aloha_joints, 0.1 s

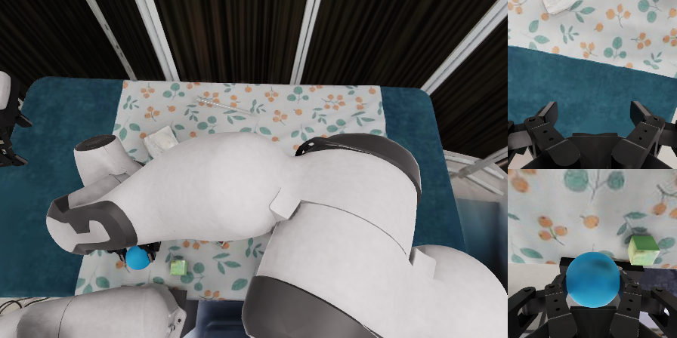R joints 47 28 20 -114 21 123 1, 130 278 98, -53 -5 -85, 11 -99 -1, 53. L joints 15 -22 22 -144 10 123 61, 333 509 275, 0 0 -100, -97 -24 0, 85. Camera 88 7 851, 36 1 -93, 7 -100 2
[0.256, -0.381, 0.383, -2.505, 0.169, 2.143, 1.067, 1.00, 0.818, 0.497, 0.356, -1.991, 0.370, 2.143, 0.010, 0.62]

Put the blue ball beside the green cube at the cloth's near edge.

[0.256, -0.381, 0.383, -2.505, 0.169, 2.143, 1.067, 1.00, 0.844, 0.590, 0.361, -1.961, 0.392, 2.205, 0.039, 0.15]
